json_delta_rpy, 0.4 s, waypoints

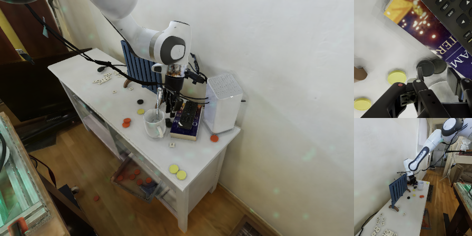R 575 -145 49, -28 -6 -96, -28 -95 15, 39. Camera 187 -588 593, 50 51 -70, 70 -71 -3

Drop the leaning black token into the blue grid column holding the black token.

{"arm": {"position": {"x": -12.2, "y": 12.3, "z": -2.8}, "rotation": {"roll": 6.1, "pitch": 4.2, "yaw": -0.3}, "grip": 0.45}}
